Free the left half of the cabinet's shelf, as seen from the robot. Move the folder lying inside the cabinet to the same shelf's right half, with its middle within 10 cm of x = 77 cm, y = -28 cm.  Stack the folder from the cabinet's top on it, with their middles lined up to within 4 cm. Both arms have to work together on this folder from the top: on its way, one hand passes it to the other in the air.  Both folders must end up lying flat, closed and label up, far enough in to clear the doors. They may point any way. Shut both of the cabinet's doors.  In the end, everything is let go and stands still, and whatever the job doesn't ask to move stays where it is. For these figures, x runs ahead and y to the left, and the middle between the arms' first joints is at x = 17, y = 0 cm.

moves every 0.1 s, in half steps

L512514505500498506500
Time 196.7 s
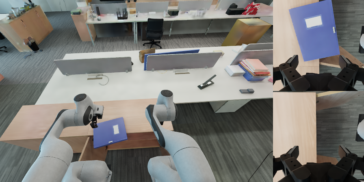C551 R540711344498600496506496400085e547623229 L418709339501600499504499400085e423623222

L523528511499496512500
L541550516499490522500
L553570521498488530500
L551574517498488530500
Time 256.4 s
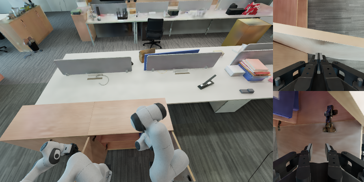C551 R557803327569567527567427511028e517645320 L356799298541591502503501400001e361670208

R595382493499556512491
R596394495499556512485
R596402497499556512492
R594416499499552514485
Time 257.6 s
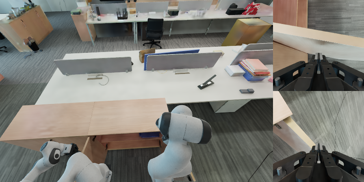C551 R593778326558579483569440459001e551622295 L356799298541591502503501400001e361670208

R574492498499536514500
R578500496501540514500
R583516490501546518500
R587530487501548518499
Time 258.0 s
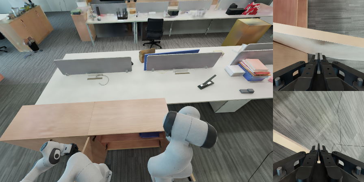C551 R601777325549584475564446445001e555622294 L356799298541591502503501400001e361670208

R581550480501550520499
R573564476499550518499
R558578471501550518499
R546582468501548518499
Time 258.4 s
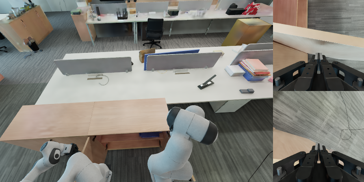C551 R611784321530589467550455426001e562626301 L356799298541591502503501400001e361670208

R529568478499532514499
R515564479499530514499
R505556484499528514499
R501552486501528514499
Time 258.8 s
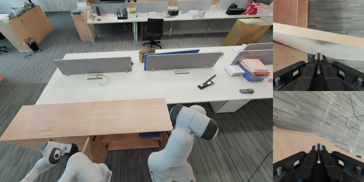C551 R613791317520591464540459418001e567631306 L356799298541591502503501400001e361670208

R503542490499520512499
R501536488499518510499
R497530490499516510499
R492528492501516510499
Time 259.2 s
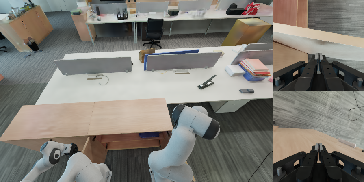C551 R612795315512592463531461413001e571633308 L356799298541591502503501400001e361670208

R492526492501514510499
R492526492501514510499
R491526489501514512499
R490524491501512510499
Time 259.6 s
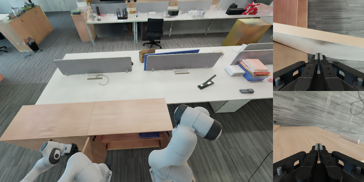C551 R611797313507593464526463411001e574634307 L356799298541591502503501400001e361670208

R494520494500508508499
R496518498500504506499
R496514500500502506499
R496514502500500506499
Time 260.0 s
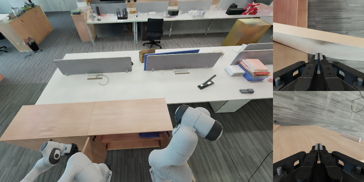C551 R611798313505593464524464410001e575635307 L356799298541591502503501400001e361670208

R496514500500500506499
R498512500
R502510500
R504506502
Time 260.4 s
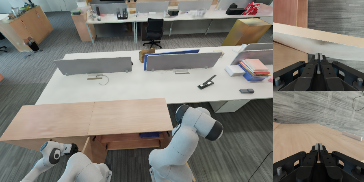C551 R610799313503593464525464410001e576635308 L356799298541591502503501400001e361670208

R504502502
hold
hold
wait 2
R490498493500506502499 L510502497
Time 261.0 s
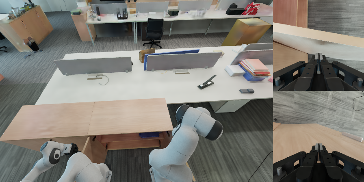C551 R611800313502593464525464410001e577636308 L356799298541591502503501400001e361670208

R483500489502510506499 L520502493498500502499
R475500485502514508499 L529502489496498502499
R469500478502514508499 L531504486494498502499
R467498478502514508499 L529504485494498504499
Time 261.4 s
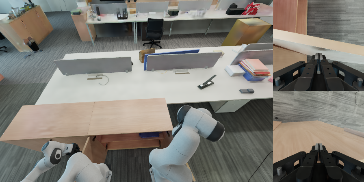C551 R608801312497594465520466408001e578636307 L359799298542591501504499400001e362670207

R465496478502514508499 L529506483494496504499
R465492482504516508499 L531506486494496504499
R465490482504516506499 L541506482494494502499
R463488484504518506499 L553508483494492500499
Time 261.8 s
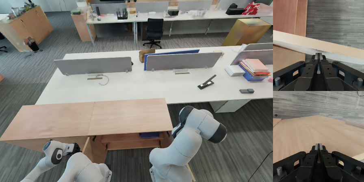C551 R604802310491594466514467406001e580636305 L361799297540592500508497400001e362668208

R459486484506518504499 L563508481492488498499
R451486483506522506499 L573508482492484498499
R439486483506524506499 L581508482492482496499
R425486482504526508499 L589506487492478496499
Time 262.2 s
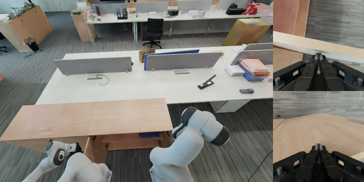C551 R602802309486594470504470405001e582635302 L365799297539592500516493402001e363667208

R417486482503528510499 L593506489492474494499
R409486485503532510499 L596506493492472492499
R405486487503534510499 L598506497492468492499
R404486493502536508499 L598506501492466492499
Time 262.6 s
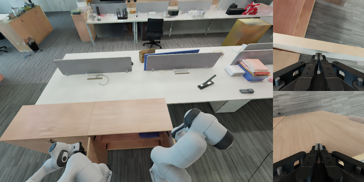C551 R594802307477594476489473404001e585635299 L374799296540592502531489406001e364665207

R406486497502536508499 L598506505494466492499
R408484501500538508499 L596506511495464490499
R410484505500540506499 L593506515495464490499
R413484509498542506499 L591506519495462488499
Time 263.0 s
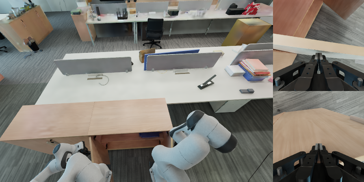C551 R585802307469593482473473408001e587634296 L382799298541591507548485414001e365665206

R417484514496542508499 L589504523495462488499
R421486516496542508499 L587504529495462488499
R423488518494542508499 L586504533495464488499e484544493
R427490520493542510499 L586504539495464486499e480552495
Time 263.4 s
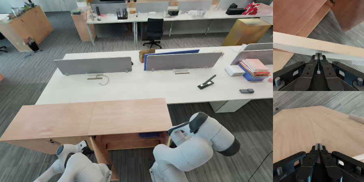C551 R576801309462592489455471415001e589634292 L389799300541591511564480426001e365667205

R429492524493542510499 L588504545497464484499
R429494526495542510499e516508493 L585504551499462482499
R430496528495542510499e520512493 L585504555499462482499
R432498532495540510499 L581504558499464482499
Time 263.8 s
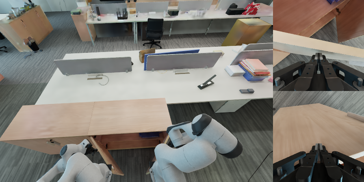C551 R568800313457590497439468427001e592635290 L397799304542589517577475441001e364672204

R434498535495538510499 L579504562499464482499
R438498539495540512499 L575502566501464482499
R440498541495540512499 L571502568501464482499
R442498543497542510499 L566502572501464482499
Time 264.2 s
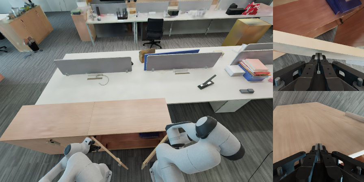C551 R561800317453588504428465440001e597639288 L403799310542588522585470458001e361679204

R443498547497542510499 L562502573503466482499
R445500549497542510499 L558504577503466482499
R447500553497542512499 L554504581503466482499
R451500555499540512499 L550504583505466484499
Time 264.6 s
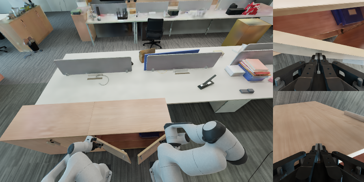C551 R556800323453587513419463455001e605645284 L408799317542586528590464474001e360688204

R451500559499540512499 L546504585505468484499
R455500564501540512499 L542504586505470484499e477602525
R456500568501540512499 L536504586505472484499e474596533
R460500568503538512499 L530506578505476488499
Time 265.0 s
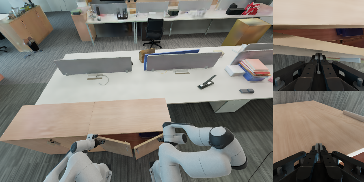C551 R551800329454586521413461469001e614656280 L411799325542584534591459489001e358697204

R465500564503534512499e566618465 L526506567507482490499
R469500558503530512499e554608469 L521506557506486492499e472550541
R476500545503522510499 L516508543504492494499e470530542
R480500539504518508499 L512512533504496496499
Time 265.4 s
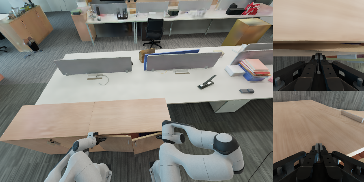C551 R548800336454584528412458480001e621668276 L414798331542582539590456496001e356702207

R484498531504516506499 L509514524
R487498527502514504499 L505514520502498500499e472504541
R487500525502514504499e514542495 L503514520e472502541
R489500525500516504499 L503514518
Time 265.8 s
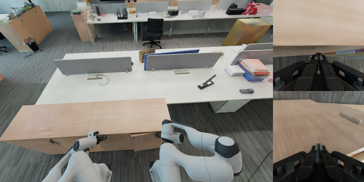C551 R547800339454583532411456485001e623675274 L414798333543581540589455497001e354702210

R489500523500514504499 L501516514500500502499
R491500516500510502499 L499514512
R493500512502506502499 L499514510e480496531
R496500508 L500512508e482496529
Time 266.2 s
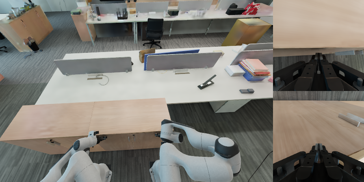C551 R546800341454582533411455488001e624678274 L415798334543581540589454498001e353702212

R496500506 L500514508
R498500506 L500514506
R498500504 L500512504
L500510500
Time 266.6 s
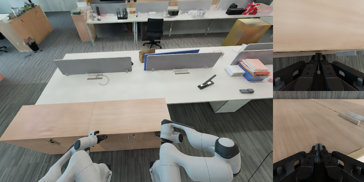C551 R546799342454582534411455489001e624679274 L415799335542582540590456497001e351702214

R496502496 L500506500
R496502496
R496502496
R498502496
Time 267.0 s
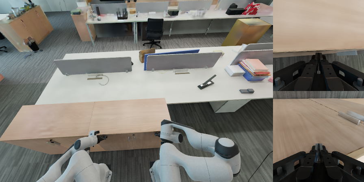C551 R546799342454582535411455489001e624679273 L414800335542582540590456497001e350701215

R498502496
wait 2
L504498500
L504498500
L504496500
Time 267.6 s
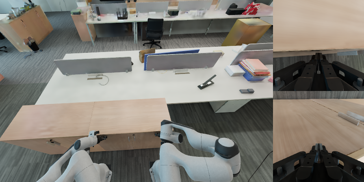C551 R546800341454582535411455489001e625679273 L414800334541582540590456497001e351701215

R505500480498500500514 L501496482
R510498462498502500500 L498496464
R519492451494510502517 L487490445496500498522
R529486445490520503508 L476482431490502499522
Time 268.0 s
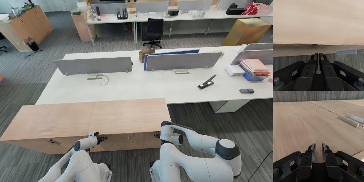C551 R546800338455582534411454492018e625679270 L414801332543581540589454498009e351699214

R542484456488530503528 L461454438486502499540
R552484467484538505523e491460443 L451428449484504499537
R541486478486532503521e490460465 L458432462486504501528
R543482488486532503535 L458424468486506505540
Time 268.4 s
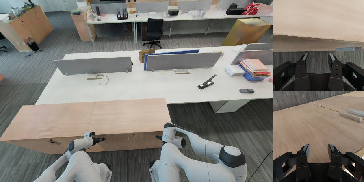C551 R552799333458583536413452510042e625678262 L407794328544582536588452502045e353686212

R544478496488534503526 L462420468486506505538
R542476500490530503524 L466426470488506503529
R550458505488538503534e477430477 L460418466486506503527
R558444507484544505525e465404480 L454412460484506501518
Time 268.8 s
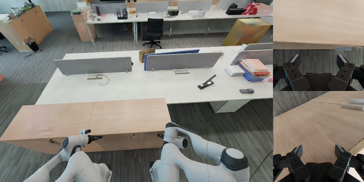C551 R558796335463584539418451528074e624674259 L400782329543584533588453504080e357672212

R550436509486538503515 L470432460486506501509
R538438506488526501506 L488460461490506501500
R522448501490516499500 L508486462492506500500
R510458499492512502500 L520496471494506498500
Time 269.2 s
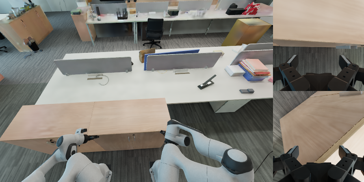C551 R564789338469586540422453542085e620665258 L395776327542586531589455505085e364665208

R504466498494508502500 L519496477494506498500
R502470498496508504500e464428508 L515496479496506498500e513500485
R502474498496506504500e464430508 L509498480496506500500e513504483
R504474498496506504500 L503498486
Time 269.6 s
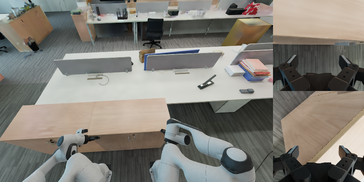C551 R565785339471587540425453546085e618660259 L397776324543586528589454504085e365665207

R506474498496506502500 L500498494
R504478498496504502500
R500484494 L502498504
R498490492 L502498506
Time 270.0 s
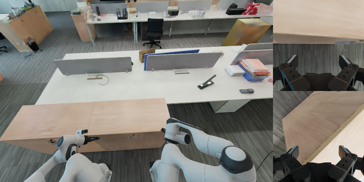C551 R566783339472587540425454548085e616656259 L397776323543586527589454504085e366665206

R496492492 L502498506
R496492494 L502500506
R496492494 L502500504
R500494494 L502500504
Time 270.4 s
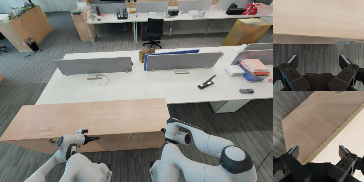C551 R565783339471587540426453548085e615654259 L398775323543586527589454503085e366665206

R502496496 L500500504
R502498496
hold
hold
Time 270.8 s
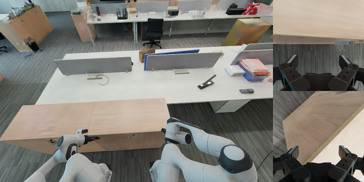C551 R566782338471587539426454549085e613651260 L398775324543586528589454503085e366665205

L496502502
L496504502
L496502500
L498502500
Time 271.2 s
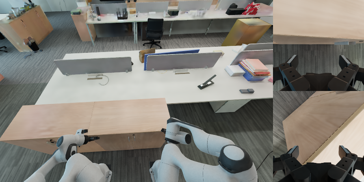C551 R566782338471587539426454549085e613651260 L397775324543586528589454503085e366665205

hold
hold
hold
hold
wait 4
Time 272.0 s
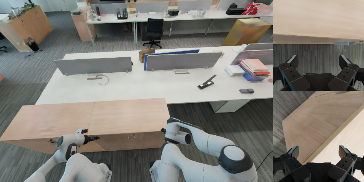C551 R565782338471587539426453548085e613651259 L397775324543586527589454504085e366665205

hold
hold
hold
hold
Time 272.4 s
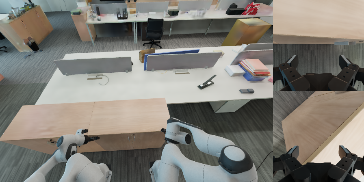C551 R565782338471587540426453548085e613652259 L398775324543586527589454504085e365665206

hold
hold
hold
hold
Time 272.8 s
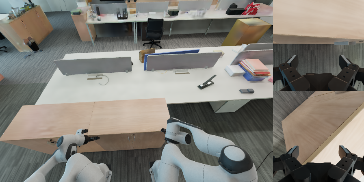C551 R565782338471587540426453548085e613652259 L398775324543586527589454504085e365665206

done
